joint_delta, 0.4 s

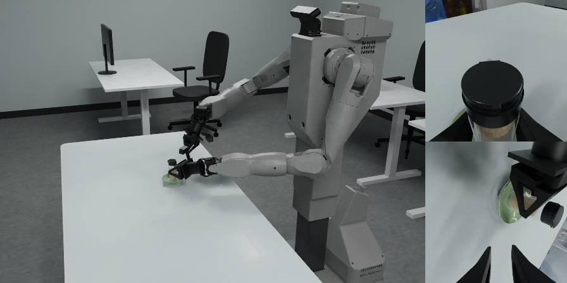R joints -26 -53 44 103 36 4 44, 606 -194 109, 52 43 -74, 57 48 67, 20. L joints 18 2 -27 -72 4 12 20, 702 -114 57, 68 -68 -27, -70 -71 0, 38. Torso joints -262. Base. Camera 1198 1734 894, -33 -88 -34, -94 35 0

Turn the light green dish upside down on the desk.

R489535515459521508495501 L467548526384516550521489 B500500500
